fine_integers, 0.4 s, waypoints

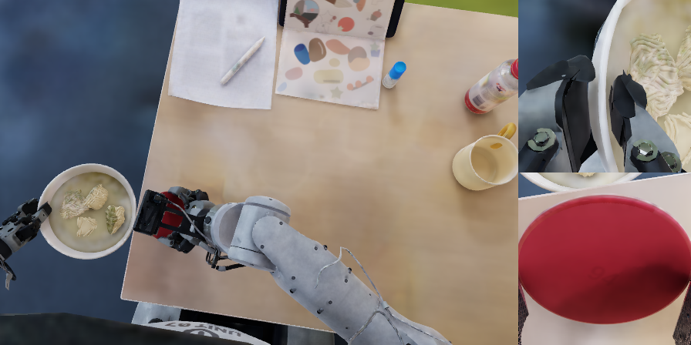R 257 137 63, 6 73 -68, 99 -13 -6, 87. L 241 431 -50, 75 -32 -58, 8 -83 55, 8. Camera 213 -41 920, 17 2 -98, 14 -99 0
25693,13657,6309,-18643,-15950,-7605,8677,24124,43098,-4959,23879,4222,10445,793

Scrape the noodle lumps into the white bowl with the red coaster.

29351,2930,5847,-22031,-15742,-5586,8024,25607,42691,2547,23368,4319,10291,0
